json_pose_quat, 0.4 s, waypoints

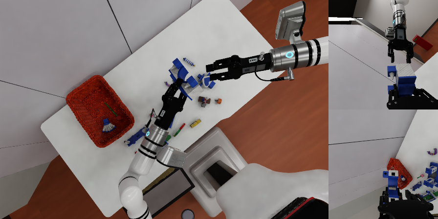R 413 -116 384, 50 76 -42, -41 -22 -89, 47. L 439 -30 352, 42 -91 -1, -54 -24 -81, 36. Camera 381 80 825, 8 -6 -100, -61 -79 0
{"right": {"position": [0.413, -0.116, 0.384], "rotation": [0.531, -0.775, 0.328, -0.097], "gripper": 0.047}, "left": {"position": [0.439, -0.030, 0.352], "rotation": [0.069, 0.358, -0.613, 0.700], "gripper": 0.036}}

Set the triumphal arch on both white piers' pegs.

{"right": {"position": [0.370, -0.102, 0.376], "rotation": [0.481, -0.834, 0.254, -0.089]}, "left": {"position": [0.438, -0.026, 0.341], "rotation": [0.130, 0.435, -0.584, 0.673], "gripper": 0.000}}
